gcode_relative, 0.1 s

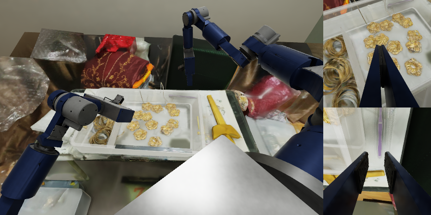R 573 -548 124, -14 -8 -99, 77 -64 -5, 24. L 547 -171 149, 31 -58 -75, -89 -46 -1, 0. Base. Head -35 46. Camera 106 -34 619, 57 -40 -71, -58 -81 -1

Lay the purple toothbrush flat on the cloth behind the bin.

T1 G91 G1 X-0.4 Y0.2 Z1.8 A0.0 B0.0 C0.0 S23.5
